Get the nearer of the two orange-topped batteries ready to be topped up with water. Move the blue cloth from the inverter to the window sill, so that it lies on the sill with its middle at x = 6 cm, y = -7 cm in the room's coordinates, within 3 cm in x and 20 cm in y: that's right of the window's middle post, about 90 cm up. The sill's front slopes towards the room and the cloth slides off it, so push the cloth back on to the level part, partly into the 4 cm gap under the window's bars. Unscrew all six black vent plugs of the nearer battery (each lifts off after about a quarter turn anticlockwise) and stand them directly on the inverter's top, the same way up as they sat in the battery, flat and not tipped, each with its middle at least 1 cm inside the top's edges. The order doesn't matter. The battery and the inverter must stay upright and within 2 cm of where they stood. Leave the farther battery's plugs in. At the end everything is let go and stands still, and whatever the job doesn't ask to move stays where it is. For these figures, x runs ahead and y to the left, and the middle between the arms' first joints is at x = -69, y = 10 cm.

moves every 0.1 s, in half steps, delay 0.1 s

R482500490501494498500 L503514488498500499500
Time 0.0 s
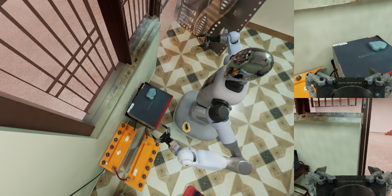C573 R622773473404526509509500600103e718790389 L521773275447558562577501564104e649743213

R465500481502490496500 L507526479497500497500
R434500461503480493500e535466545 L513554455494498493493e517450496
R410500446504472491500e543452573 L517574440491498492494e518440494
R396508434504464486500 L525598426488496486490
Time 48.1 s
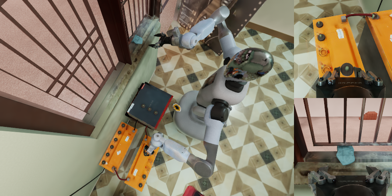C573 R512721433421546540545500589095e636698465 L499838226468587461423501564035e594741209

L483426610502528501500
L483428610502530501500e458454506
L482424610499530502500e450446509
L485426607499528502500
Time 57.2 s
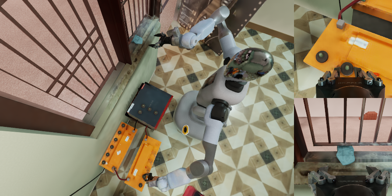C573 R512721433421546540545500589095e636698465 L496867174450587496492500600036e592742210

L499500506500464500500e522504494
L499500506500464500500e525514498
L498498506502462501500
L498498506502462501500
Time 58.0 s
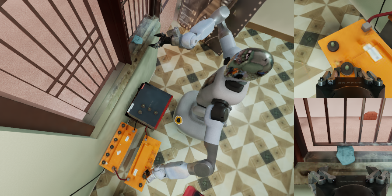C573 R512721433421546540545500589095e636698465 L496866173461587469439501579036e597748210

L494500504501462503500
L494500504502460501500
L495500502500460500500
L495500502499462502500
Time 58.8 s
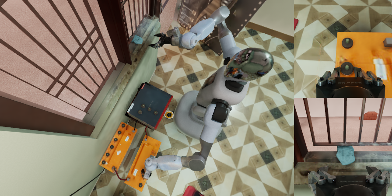C573 R512721433421546540545500589095e636698465 L496866173484586452406501533036e592763219

L498486499501494503500
L498482499
L498478499
L497486501
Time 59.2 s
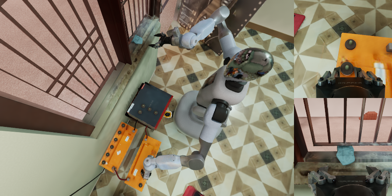C573 R512721433421546540545500589095e636698465 L497864173485587452405500530036e591765220

L496492500
hold
L496498500
L496498500
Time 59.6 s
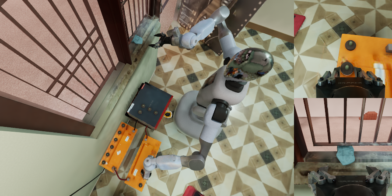C573 R512721433421546540545500589095e636698465 L497863173485587452405500531036e591764219

L496498500
hold
hold
hold
hold
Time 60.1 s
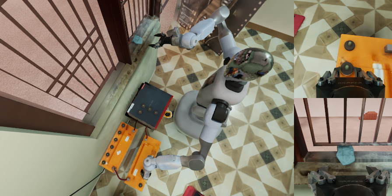C573 R512721433421546540545500589095e636698465 L496863173484587452405500531036e592763218

L502490516500502500490
L502482531500506500490
L500462561500516500504
L501450583500522500500
L500440602500528500500
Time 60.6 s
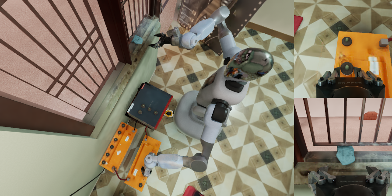C573 R512721433421546540545500589095e636698465 L497856183481587454408500539035e596760216

L503436610500530500500
L502434612500530500500
L502434612500528500500
L502434614500528500500
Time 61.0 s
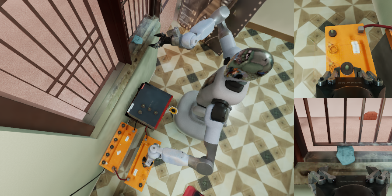C573 R512721433421546540545500589095e636698465 L498845202474587458416501554035e601755212

L503434614502528501500
L504432613501530503500
L502432612499530502500e491464490
L504434613500528500500e477454488
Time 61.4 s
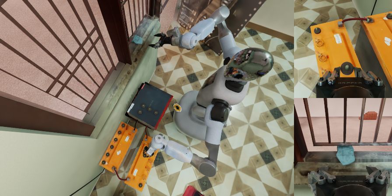C573 R512721433421546540545500589095e636698465 L498832224466587464428500569035e602751210

L503432610500528500500
L505434611500528500500
L502434612499528502500
L500432611501530503500e452444499
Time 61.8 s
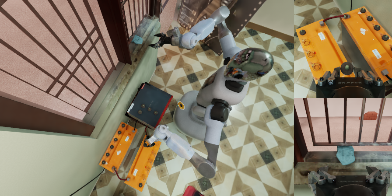C573 R512721433421546540545500589095e636698465 L499817249459587472444501583035e595741209

L505432611502530501500e447434501
L506434609499528502500
L506438609499528502500
L505450615499530502500
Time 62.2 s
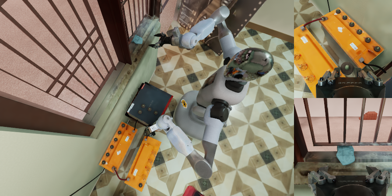C573 R512721433421546540545500589095e636698465 L501804271454587481462500593035e583729212

L504460619499532502500
L507482622498536499500
L507496622498536499500
L508520593498528499500
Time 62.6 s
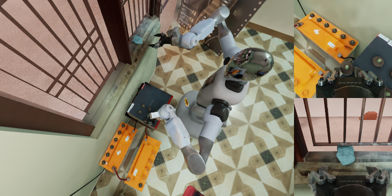C573 R512721433421546540545500589095e636698465 L501799297451587493486500599035e569714219

L507536564498520499500
L507540529498510499500
L502534505
L502522494
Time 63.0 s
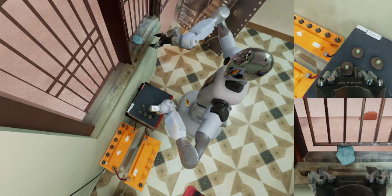C573 R512721433421546540545500589095e636698465 L502805306450586498495500600035e560707226

L502508496
hold
hold
L500502500500500500514
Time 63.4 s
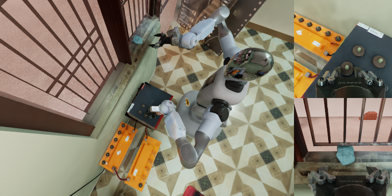C573 R512721433421546540545500589095e636698465 L502806305450587497495500600035e560707227

L500502500500500500513
L500500500500500500510
hold
hold
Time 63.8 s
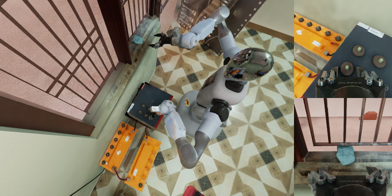C573 R512721433421546540545500589095e636698465 L502806305450587497495500600047e560707227

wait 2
L500480500
L500462500
L496452474
L494452443501500503500
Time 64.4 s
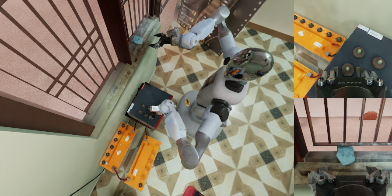C573 R512721433421546540545500589095e636698465 L502801303450587497495501600048e566713222

L491478409502496505500
L490502391504498506500
L498528382504496502500
L494532382503496503500
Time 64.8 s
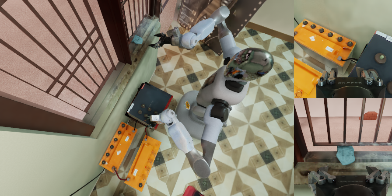C573 R512721433421546540545500589095e636698465 L499800281447585496495501600048e589734211

L493542384503496503500
L496552381503496503500e607518489
L499554380e591482486
L502558373497496501500
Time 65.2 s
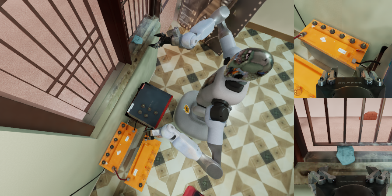C573 R512721433421546540545500589095e636698465 L497808259444583498495499600048e612747208

L500558372497494501500
L502558377e548468494
L499556376499496502500e533454490
L501558370
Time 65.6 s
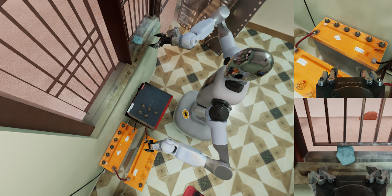C573 R512721433421546540545500589095e636698465 L495819235442581497494500600048e622743207

L504560369499496502500
L498556371e495456491
L505560372498494499500e479448489
L503560371496496500500
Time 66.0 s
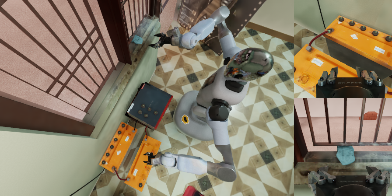C573 R512721433421546540545500589095e636698465 L494830211440580497493499600048e623737206

L502560373
L503560371497496501500
L498554371
L500556372499496502500e443506502
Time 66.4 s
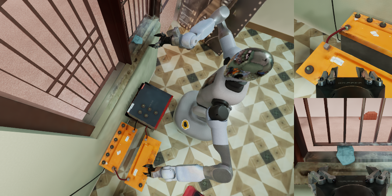C573 R512721433421546540545500589095e636698465 L494841188438579496493499600048e615735205

L498554371
L500556367497496501500
L497558379495496502500
L495560394495496502500
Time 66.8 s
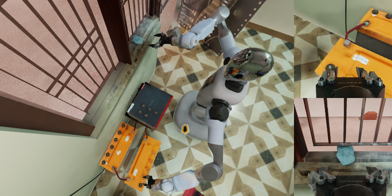C573 R512721433421546540545500589095e636698465 L493853164437577495492499600048e603741208

L491550440
L485540474
L488522497
L494506499
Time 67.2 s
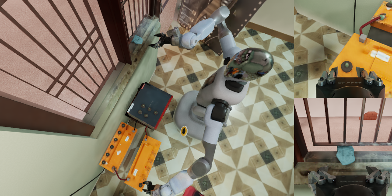C573 R512721433421546540545500589095e636698465 L491861157436577494491500600048e595752212

hold
hold
hold
L497508501
L494512499
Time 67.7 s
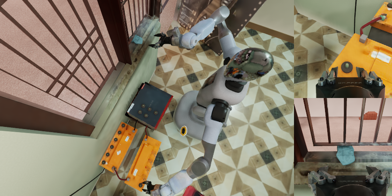C573 R512721433421546540545500589095e636698465 L490861156436577494491501600048e594754213

L491516501
L490514498
L489514500
L490514498
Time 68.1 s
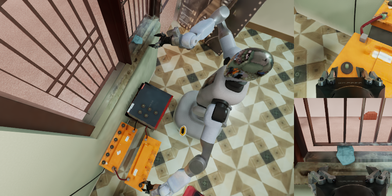C573 R512721433421546540545500589095e636698465 L489864156436577494491501600048e590758216

L489514500
L490514498
L492508499502500501485
L496504498502498501485
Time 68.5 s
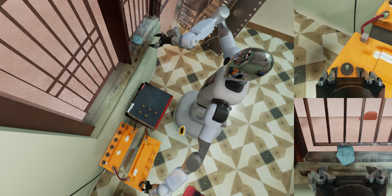C573 R512721433421546540545500589095e636698465 L487866157436577495492500600044e586762220

L500500496500498500489
hold
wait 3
L501502503500494500500
L500500504500486500500
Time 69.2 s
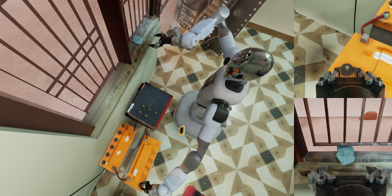C573 R512721433421546540545500589095e636698465 L486866156436576493489499599035e586762220

L501500507498480499500
L501500507500476500500
L501500507500472500500
L499500508500466500500
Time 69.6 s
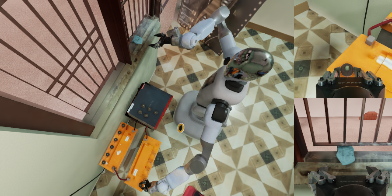C573 R512721433421546540545500589095e636698465 L487866156438576482473500596035e593759216

L497500507502464501500
L497500507502464501500
L497500507502464501500
L495500507502464501500
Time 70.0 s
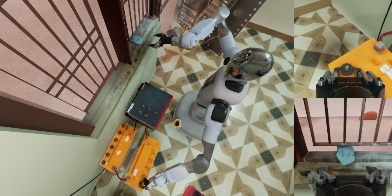C573 R512721433421546540545500589095e636698465 L487866155447576464445501583035e596762216

L495500507502464501500
L495500507502462501500
L495498507501462503500
L493500506501462503500
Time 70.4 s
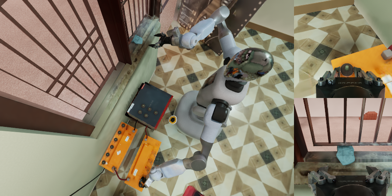C573 R512721433421546540545500589095e636698465 L487866155459576450424501565035e594768221

L493500506504462502500e463540541
L494500504503462503500
L494500504503462503500
L494500504501462503500
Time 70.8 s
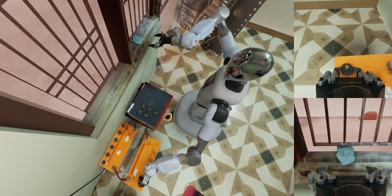C573 R512721433421546540545500589095e636698465 L487866155474576441409501542035e585774229

L494500504501460503500
L494500504501460503500
L497500503502462501500
L501500503504462502500
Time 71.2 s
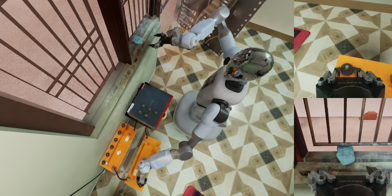C573 R512721433421546540545500589095e636698465 L488866155489576436402501518035e573775237

L501494503503476503500
L499486502501492503500
L497482501
L497480501
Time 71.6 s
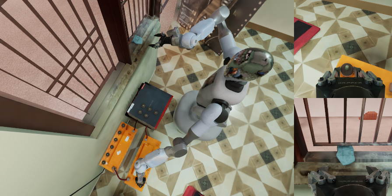C573 R512721433421546540545500589095e636698465 L488864155497576435400500505035e564772242

L496486500
L494492498
L497496501
L498498499
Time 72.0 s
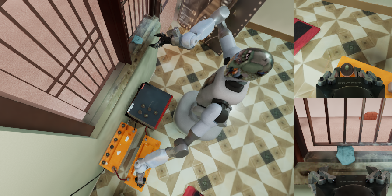C573 R512721433421546540545500589095e636698465 L488863155497576435400500505035e566773241

L496498498
hold
hold
hold
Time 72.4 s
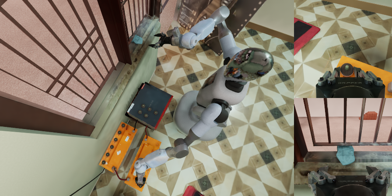C573 R512721433421546540545500589095e636698465 L488863155497576436400500505035e568774240

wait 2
L503490519500504500494
L507480535500510500494
L509462567500522500494
L513452592500528500504
L512442609499534502500
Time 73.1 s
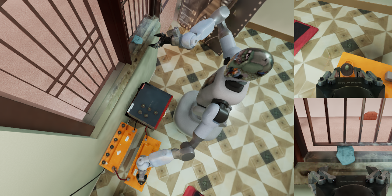C573 R512721433421546540545500589095e636698465 L491856166490577437401500516035e583777233

L515438617499536502500
L518436621499536502500
L520438622500536500500e580502482
L521438620500534500500e567498485
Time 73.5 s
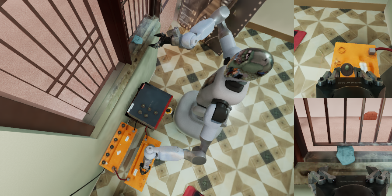C573 R512721433421546540545500589095e636698465 L494843190475577441408501539035e602778226

L521438618499532502500
L523436620499534502500
L524440621502534501500
L523438619502534501500
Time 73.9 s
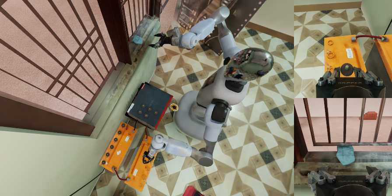C573 R512721433421546540545500589095e636698465 L499831214462577448420500559035e611776223

L523436619500534500500e519466476
L523436619500534500500e506458470
L522434616499534502500
L524438617499534502500
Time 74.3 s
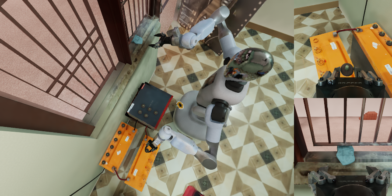C573 R512721433421546540545500589095e636698465 L503818237451577458436500576035e613768218

L523436619500534500500e468434463
L523436620500534500500e440392448
L523434614497534501500
L528446618498536499500
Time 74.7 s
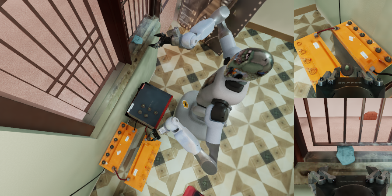C573 R512721433421546540545500589095e636698465 L508805261443577471455500589035e604754212

L526454622499538502500e425414488
L527474625499540502500e418408498
L530490628498542499500
L527516605499536497500
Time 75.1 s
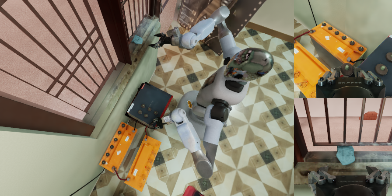C573 R512721433421546540545500589095e636698465 L513799287437577488481500598035e588735211

L520532580498530499500
L514540539498514499500
L508538506496504498500
L505526493e486488507
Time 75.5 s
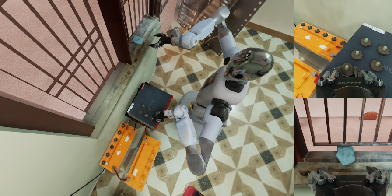C573 R512721433421546540545500589095e636698465 L515805298435576497494499600035e573719216

L502510494e501504498
hold
hold
hold
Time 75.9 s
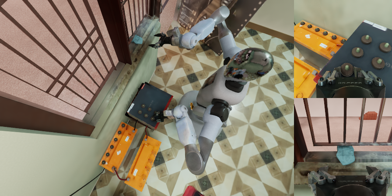C573 R512721433421546540545500589095e636698465 L515806298436576496494500600035e572717217

hold
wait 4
L500500500500500500514
L500500500500500500514
L500500500500500500510
